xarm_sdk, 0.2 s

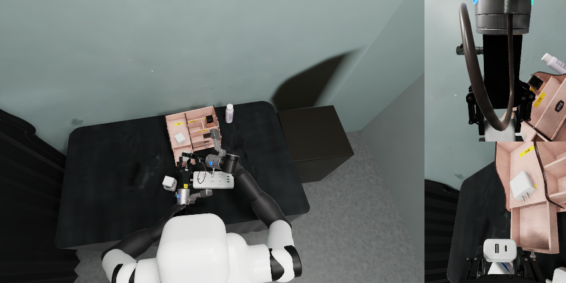R 489 57 185, 45 73 -51, 13 -62 -77, 47. L 473 75 168, 97 -11 23, 12 -62 -78, 47. Camera 24 -38 1240, 45 -2 -89, -9 -100 -2
right.set_servo_cartesian([488.5, 56.9, 185.0, -123.6, -22.0, -18.0])
right.set_gripper_position(557)
left.set_servo_cartesian([472.5, 74.8, 167.8, -73.3, -35.8, -106.4])
left.set_gripper_position(555)

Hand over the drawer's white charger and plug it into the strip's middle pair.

right.set_gripper_position(23)
left.set_servo_cartesian([472.5, 74.8, 167.8, -73.2, -35.7, -106.4])
left.set_gripper_position(22)
